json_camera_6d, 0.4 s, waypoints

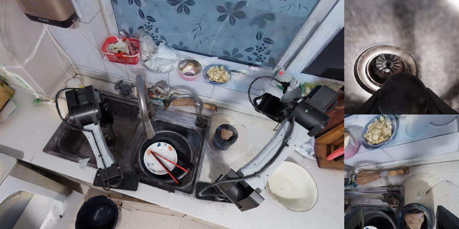R 332 -38 673, -12 -31 94, 89 40 24, 66. L -372 60 1085, 1 55 84, 94 -29 17, 37. Camera 1065, 3 -52 -85
{"right": {"position": [0.332, -0.038, 0.673], "rotation": [0.449, -0.864, -0.228, 0.885, 0.397, 0.241], "gripper": 0.066}, "left": {"position": [-0.372, 0.060, 1.085], "rotation": [-0.336, -0.785, 0.521, 0.942, -0.288, 0.175], "gripper": 0.037}}

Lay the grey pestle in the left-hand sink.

{"right": {"position": [0.332, -0.038, 0.673], "rotation": [0.449, -0.864, -0.227, 0.885, 0.397, 0.241], "gripper": 0.065}, "left": {"position": [-0.373, 0.104, 1.119], "rotation": [-0.355, -0.720, 0.597, 0.935, -0.289, 0.208], "gripper": 0.000}}
